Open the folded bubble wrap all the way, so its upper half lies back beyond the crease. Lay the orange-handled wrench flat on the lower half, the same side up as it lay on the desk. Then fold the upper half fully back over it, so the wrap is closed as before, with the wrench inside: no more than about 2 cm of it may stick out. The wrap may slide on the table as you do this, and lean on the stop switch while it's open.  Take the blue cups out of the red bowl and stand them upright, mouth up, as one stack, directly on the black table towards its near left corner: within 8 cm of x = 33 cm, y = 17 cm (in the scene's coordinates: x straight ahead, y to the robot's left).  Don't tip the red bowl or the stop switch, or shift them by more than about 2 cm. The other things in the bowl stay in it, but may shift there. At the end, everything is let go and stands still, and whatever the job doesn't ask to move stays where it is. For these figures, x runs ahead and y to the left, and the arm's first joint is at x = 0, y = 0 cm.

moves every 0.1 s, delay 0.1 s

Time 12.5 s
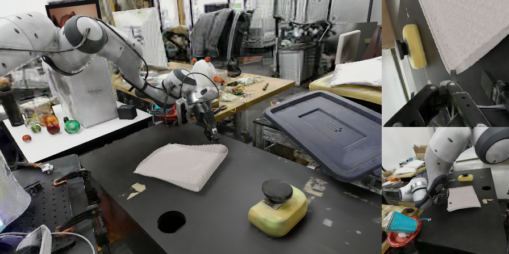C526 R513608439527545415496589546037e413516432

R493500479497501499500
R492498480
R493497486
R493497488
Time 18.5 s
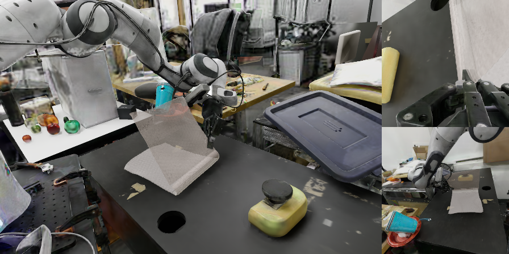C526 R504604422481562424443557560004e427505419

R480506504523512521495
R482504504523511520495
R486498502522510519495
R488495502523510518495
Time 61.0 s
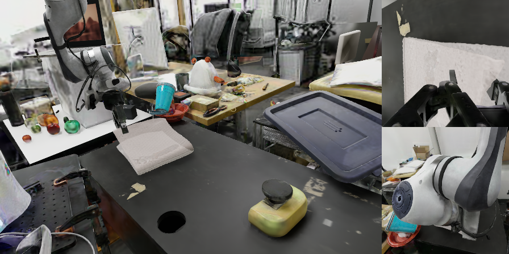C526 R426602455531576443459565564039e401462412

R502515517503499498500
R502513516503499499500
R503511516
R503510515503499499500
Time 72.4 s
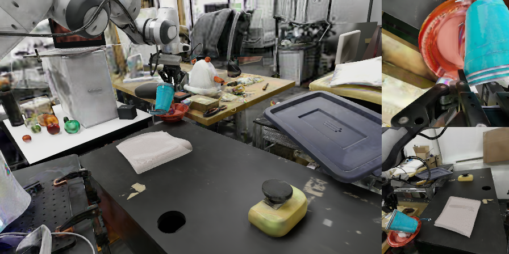C526 R470584528496599510406493533018e424489416

R502504507
R502502506
R501499505
R500498504
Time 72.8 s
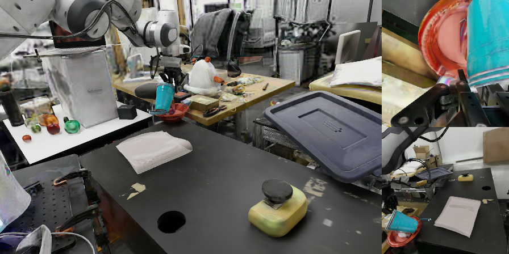C526 R471586530497599511406493535018e424491417

R499498502
R499499500500500500481
R499500499499500501481
R499500498499500501484
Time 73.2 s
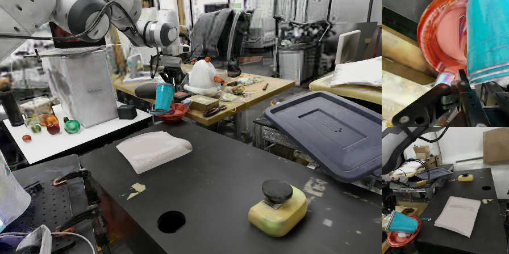C526 R471585531497599512406493535012e424491417

R499500498499500501492
R499500497499500501492
R499500497499500501492
R499500497
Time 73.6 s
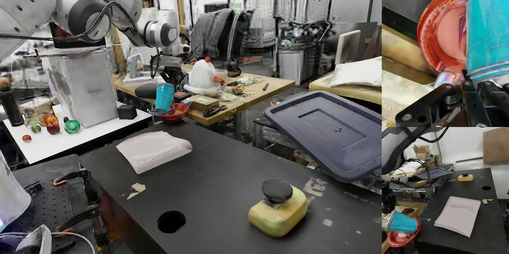C526 R471585531497599512407493535008e424491417

R499500498
hold
hold
hold
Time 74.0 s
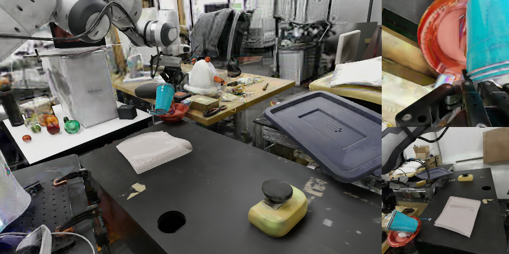C526 R471585530497599511407493535008e424491417

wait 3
R499481499
R499461499
R494448492503498500492
R489441484505495499492
R483452471506492499492
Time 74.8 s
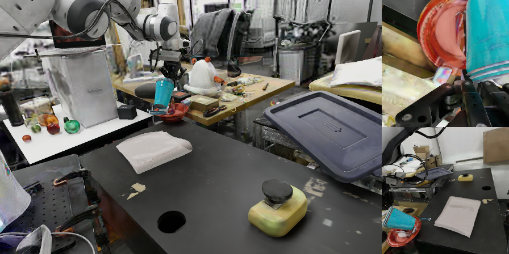C526 R471577532496599512407492535008e423488416

R478467459507490498492
R474482451509489497492
R470492446509488497492
R468497441510487497492
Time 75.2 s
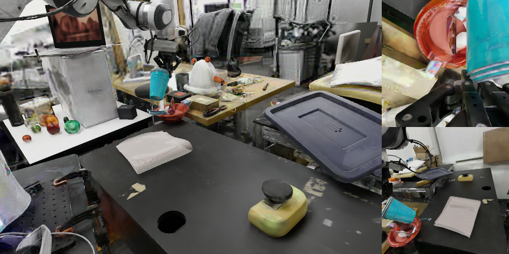C526 R466566526494598520404489527007e423475406

R467497439510487496492
R473497446508489496492
R474497446508490496492
R473496446509489496492
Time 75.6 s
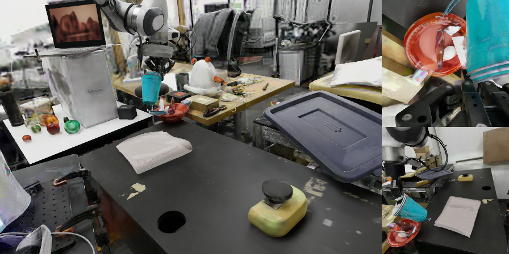C526 R458566514491595529402486514007e422464392

R476497451509490495492
R477498447509490495492
R477500445510490495492
R483501455507493495492
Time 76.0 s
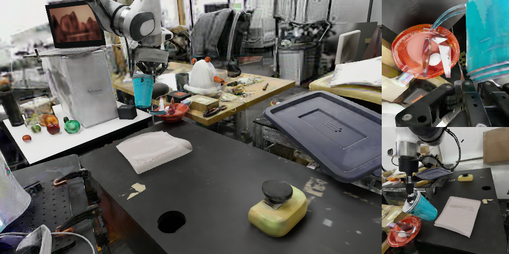C526 R451564504486592538401484502007e419456381

R485503454507493495492
R484504455507492495492
R482504453508491495492
R483505450508491496492
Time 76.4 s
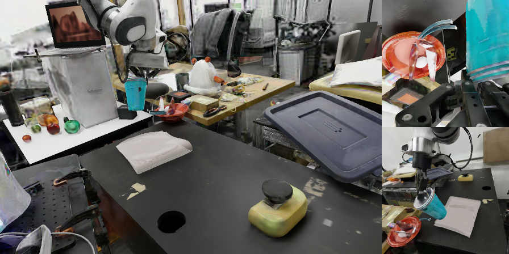C526 R445563494482588544402483492007e417452369

R482508447509491496492
R480509448511490498492
R482508459510492499492
R480508461512491500492
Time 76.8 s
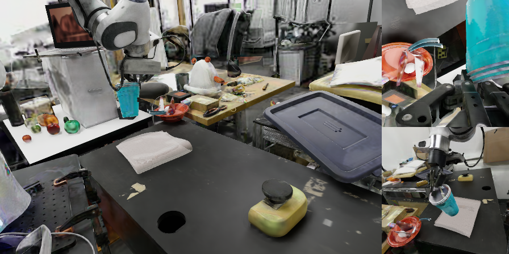C526 R440563480478585548403485482007e415451356

R479506461513490501492
R476506458514489501492
R481505468511492500492
R479505467512491501492
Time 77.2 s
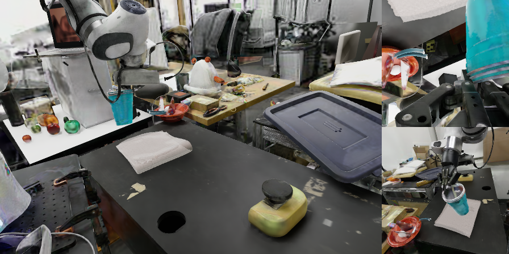C526 R435565468471580553405484472007e416455341

R477506465512490501492
R474507459512488502492
R479505466510491502492
R479506465510490502492
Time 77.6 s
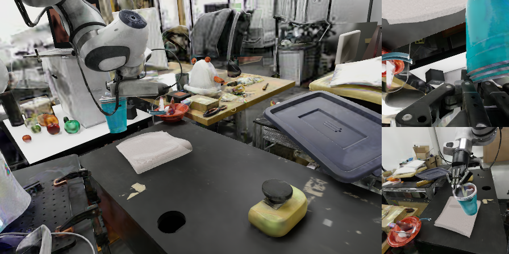C526 R431567458464574557409485462007e416462327

R477508464511489503492
R475513459511488503492
R476522460511489503492
R477529463511490503492
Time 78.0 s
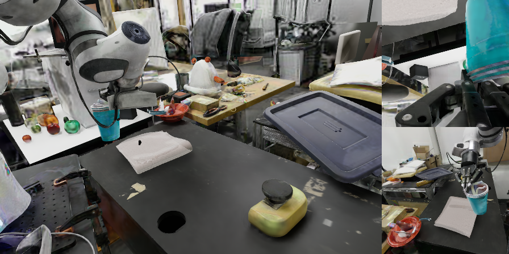C526 R426569447455568559414484452007e413469315

R481524476509493502492
R485527488506495501492
R489529496504497499492
R491528499502497498492
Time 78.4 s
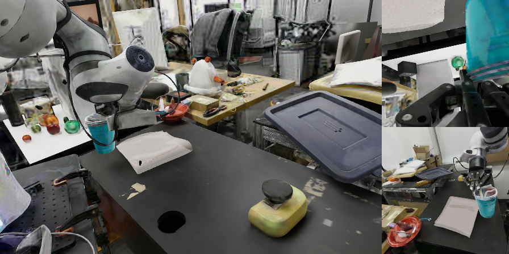C526 R423576439449561561417485447007e413476308

R494529501501498497492
R497526502501499497492
R499522502501499497492
R499519502501500496492
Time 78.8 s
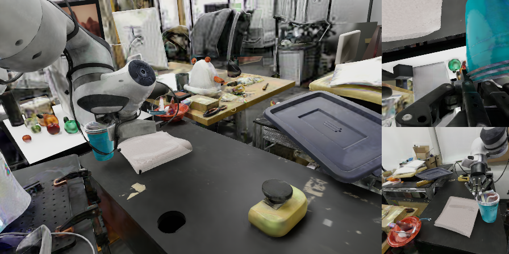C526 R421582439448560560418484445007e416479308

R500518502501500496492
R499517502501500496492
R499517501501500496492
R499517502501500497492
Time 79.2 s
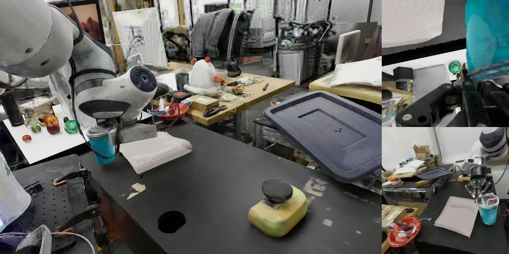C526 R421585439448560560418484445007e418480310

R499517502501500497492
R499514502501500496492
R499511502501500496492
R498509501501500496492
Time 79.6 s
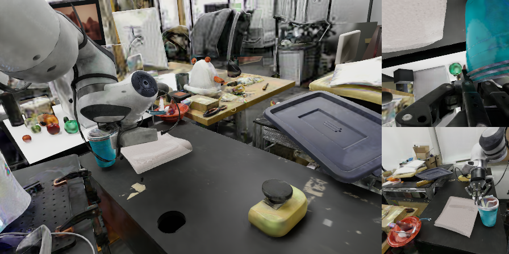C526 R421588439448560560418484445007e420481311

R498508501501499496492
R499507501501500496492
R499507501501500496492
R498506500
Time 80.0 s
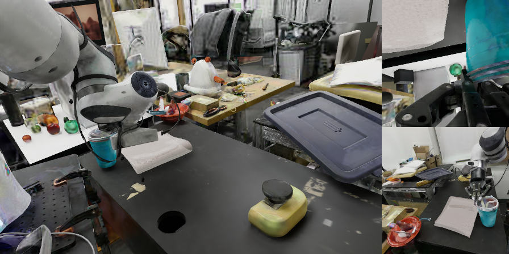C526 R422589439448561561418485445007e421481311

R496504500
R496502499
R498501499
hold
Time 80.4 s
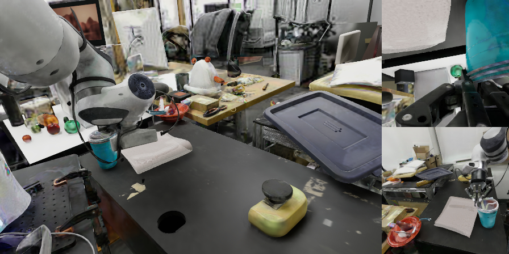C526 R421590440449561561418487445007e421482311

hold
R501500498
R500500498
R500500498
hold
R500500498
R500500498
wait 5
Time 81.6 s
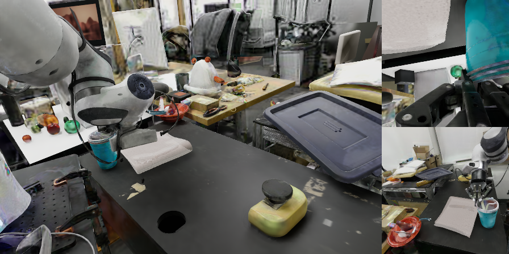C526 R421590440450561561418487445007e421482311

hold
hold
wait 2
R501499501500499500514
R501499501500499500511
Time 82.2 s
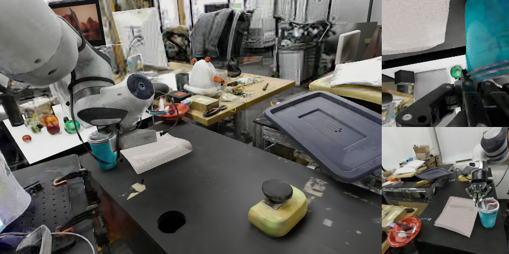C526 R421590439450561561417487445007e421481311

R501499501500499500511
hold
hold
hold
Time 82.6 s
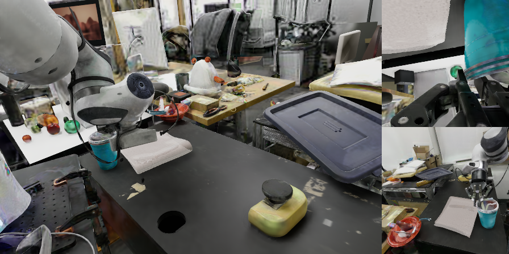C526 R421590439450561561418487445018e421481311

hold
hold
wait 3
R499500500500500501518
R499500501500500501518
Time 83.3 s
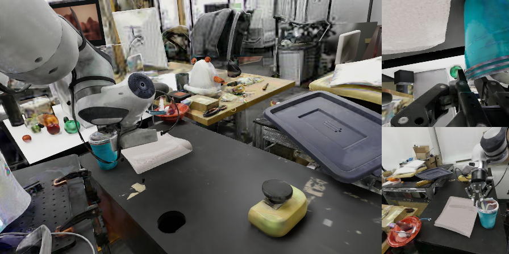C526 R421590439449561561418487444020e421481311

R499500501500500500516
R500500501500500500507
hold
hold
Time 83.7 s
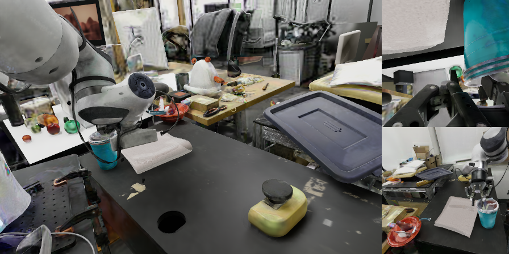C526 R421590439449561560418487444037e421481311

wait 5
R504494496
R508487492
R512478485
R516471479
R516459477
R514450478499503502500
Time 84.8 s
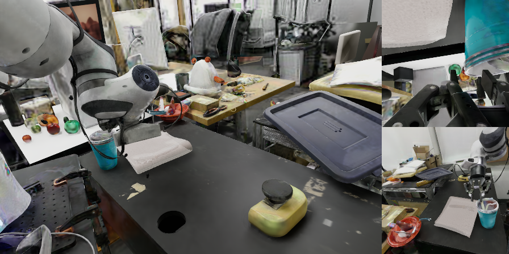C526 R425584437449561560419488443037e416479308

R510442481499503502500
R508438483499502501500
R504456488
R502474493499502502500
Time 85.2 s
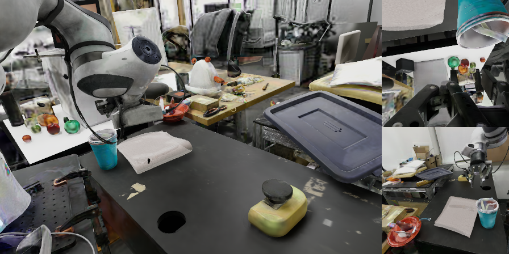C526 R428568432449562560419489443037e404476303

R500489497500503503500
R499495499500503503500
R499496500500502503500
R499496500501502502500
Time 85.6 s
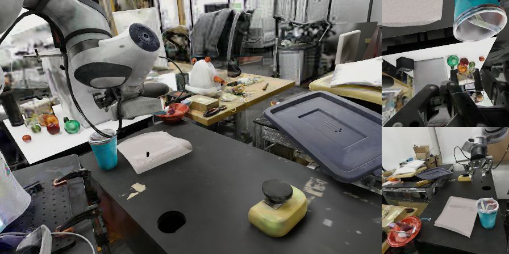C526 R429564430449562559419488443037e401474302

R500496500
R500497499
R500497499
R500498500
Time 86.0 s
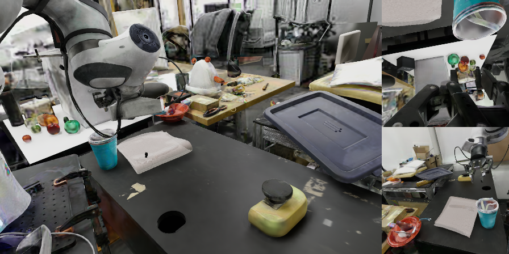C526 R429564430449562560418487444037e400474301

R499498500
R498498501
R498499501
hold
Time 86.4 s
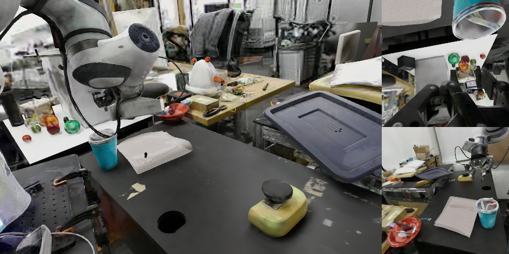C526 R429563430449561561418487444037e400474301

hold
hold
hold
hold
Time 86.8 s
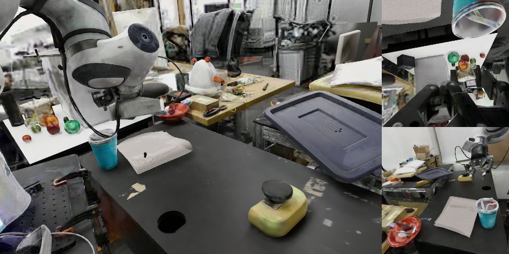C526 R428563430449561561418487444037e400475301

hold
hold
hold
hold
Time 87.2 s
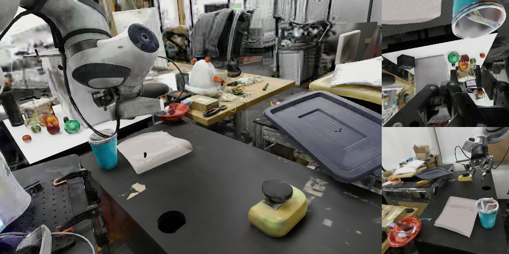C526 R428563430449561561418487444037e400475301

hold
hold
hold
hold
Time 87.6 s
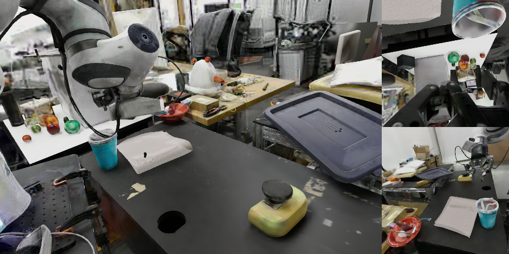C526 R428563430449561561418487444037e400475301

hold
hold
hold
hold
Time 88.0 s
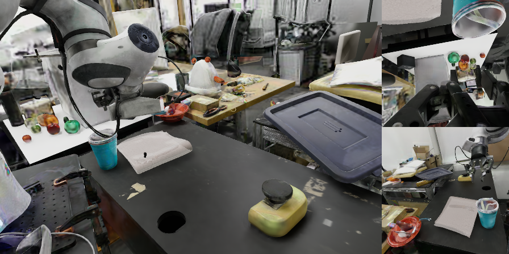C526 R428563430449561561418487444037e400475301

done
